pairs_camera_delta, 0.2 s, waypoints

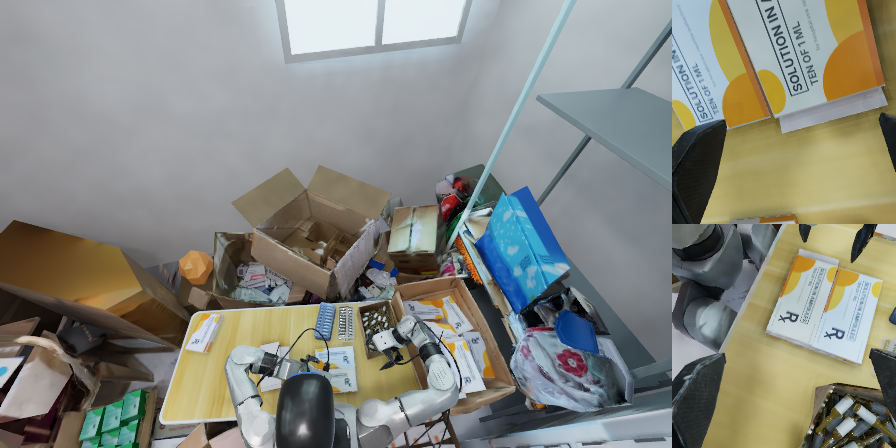R 129 434 860, -62 71 33, -42 -65 63, 81. L -79 553 946, 28 56 78, -27 82 -50, 81. Camera 1125, -3 -67 -74

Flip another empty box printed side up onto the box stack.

R: position x=+0 y=+0 z=+0 rotation rx=-0.2 ry=+0.1 rz=+0.0 grip=+1 | L: position x=-15 y=-1 z=+0 rotation rx=+0.4 ry=+2.8 rz=+5.4 grip=+2
